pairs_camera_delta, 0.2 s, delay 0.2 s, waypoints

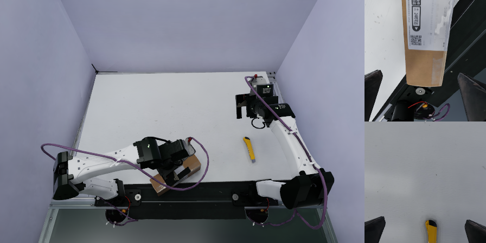R 298 -51 897, -2 -25 97, 99 -13 -2, 95. L -59 197 823, 27 29 92, 56 73 -39, 95. Camera 952, 1 -52 -86

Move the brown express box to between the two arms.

R: position x=+0 y=+0 z=+0 | L: position x=+11 y=+9 z=+2 rotation rx=-1.6 ry=+0.4 rz=+0.2
